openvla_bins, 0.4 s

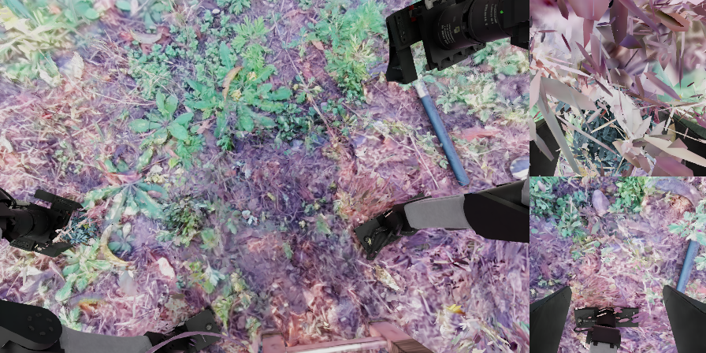R 255 -197 495, -20 -24 95, 90 -43 8, 87. L -486 131 737, -7 16 98, 31 -94 17, 86. Camera 940, -1 -17 -99

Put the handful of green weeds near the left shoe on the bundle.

128 128 128 128 128 128 255 129 124 108 128 128 128 255
